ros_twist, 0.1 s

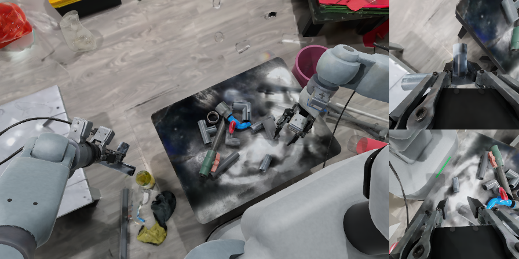R 214 -137 381, -27 41 -87, 84 54 0, 47. L 404 365 388, 9 -30 -95, -71 -69 15, 31. Camera 132 226 1215, 28 -13 -95, -44 -90 0

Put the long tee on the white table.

right_twist: {linear: {x: -0.014, y: 0.022, z: 0.003}, angular: {x: 0.04, y: 0.02, z: 0.03}}
right_gripper: {position: 0.047}
left_twist: {linear: {x: 0.058, y: 0.131, z: -0.001}, angular: {x: -0.04, y: 0.01, z: 0.20}}
left_gripper: {position: 0.020}
